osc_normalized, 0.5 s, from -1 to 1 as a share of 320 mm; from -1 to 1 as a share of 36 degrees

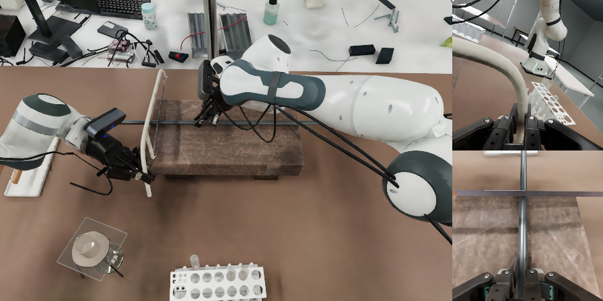R 616 39 149, -1 57 -82, 100 2 0, 14. L 393 152 199, -48 -85 -20, -82 36 44, 12. Camera -11 -29 932, 55 -2 -83, 1 -100 2

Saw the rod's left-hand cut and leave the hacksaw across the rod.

[0.001, 0.000, 0.000, 0.000, 0.000, 0.000, 1.00, 0.141, 0.002, -0.006, 0.000, 0.000, 0.000, 1.00]
